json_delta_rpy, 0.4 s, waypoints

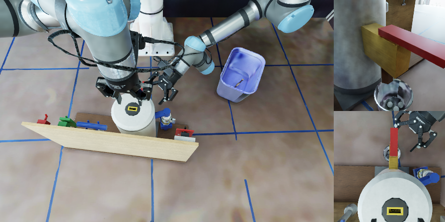R 593 -55 343, -2 1 -100, 15 99 1, 58. L 435 6 71, 52 -65 -56, -78 -62 0, 88. Camera 849 21 817, -42 6 -91, 5 100 4

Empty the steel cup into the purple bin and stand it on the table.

{"right": {"position": {"x": 0.1, "y": 0.1, "z": 0.3}}, "left": {"position": {"x": 32.3, "y": -42.3, "z": -34.9}, "rotation": {"roll": -0.1, "pitch": 0.1, "yaw": -0.2}}}
